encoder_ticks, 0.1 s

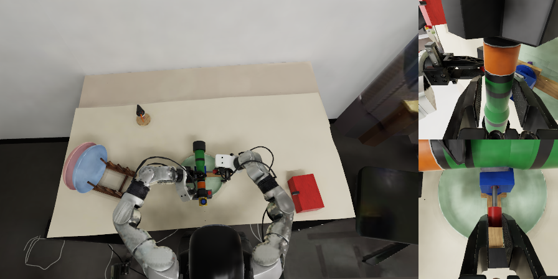R joints -64 -37 48 27 21 22 66, 337 -31 74, 1 67 -75, 100 -1 0, 14. L joints -69 54 -57 19 27 -56 -31, 307 35 106, 17 -71 -68, -2 69 -72, 30. Camera 29 24 1023, 43 -3 -90, -3 -100 1
1315,1624,2599,2351,2289,2300,2799,14,1262,2665,1402,2266,2350,1406,1696,30

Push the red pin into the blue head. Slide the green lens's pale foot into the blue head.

1309,1638,2603,2358,2285,2300,2797,0,1262,2665,1402,2266,2350,1405,1697,0
